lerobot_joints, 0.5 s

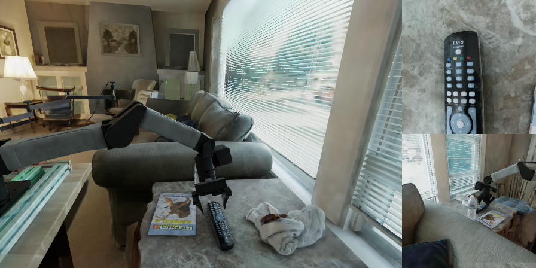R joints 9 171 144 -57 23 108, 564 64 50, 16 -38 -91, -97 13 -22, 74. Camera 349 -488 498, 26 92 -28, 96 -26 4
{"j1.pos": 9.3, "j2.pos": 171.1, "j3.pos": 144.4, "j4.pos": -57.3, "j5.pos": 23.5, "j6.pos": 108.1, "grip.pos": 100}

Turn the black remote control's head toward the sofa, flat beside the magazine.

{"j1.pos": 9.4, "j2.pos": 159.8, "j3.pos": 138.5, "j4.pos": -59.3, "j5.pos": 22.9, "j6.pos": 108.3, "grip.pos": 99}
